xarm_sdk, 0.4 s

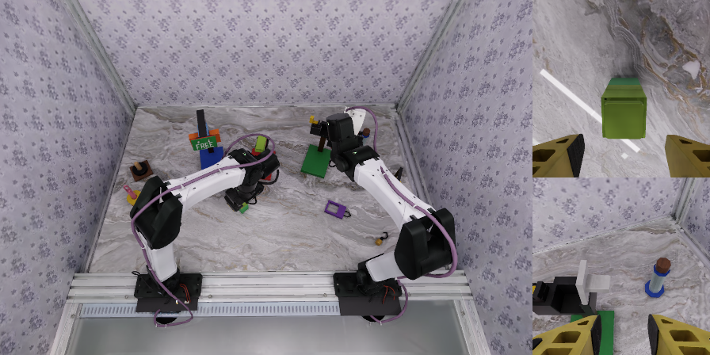R 416 -251 234, 81 -30 -50, -35 -94 0, 29. L 253 78 96, 14 15 -98, 68 -74 -1, 54. Camera -169 -1 957, 50 0 -86, 0 -100 -1
right.set_servo_cartesian([415.7, -251.3, 234.1, -179.6, -59.9, -21.0])
right.set_gripper_position(268)
left.set_servo_cartesian([253.4, 78.5, 95.9, -179.3, -11.8, 42.4])
left.set_gripper_position(489)

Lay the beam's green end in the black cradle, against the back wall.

right.set_servo_cartesian([415.7, -251.3, 234.1, -179.7, -59.9, -20.9])
right.set_gripper_position(272)
left.set_servo_cartesian([256.3, 81.7, 76.9, -179.7, -12.1, 42.8])
left.set_gripper_position(491)
